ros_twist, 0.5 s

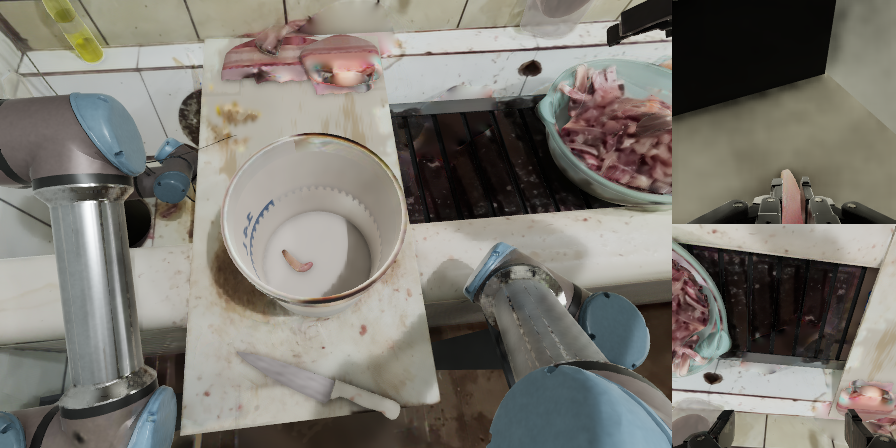R 372 -494 424, 48 0 -88, -2 100 -1, 87. L 524 114 -267, -36 -64 -68, -86 50 -2, 17. Camera 30 12 758, 36 -12 -92, -19 -98 5

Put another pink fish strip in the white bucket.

right_twist: {linear: {x: 0.000, y: 0.000, z: 0.000}, angular: {x: 0.00, y: 0.00, z: 0.00}}
right_gripper: {position: 0.087}
left_twist: {linear: {x: 0.023, y: 0.040, z: 0.029}, angular: {x: 0.00, y: 0.00, z: 0.00}}
left_gripper: {position: 0.016}
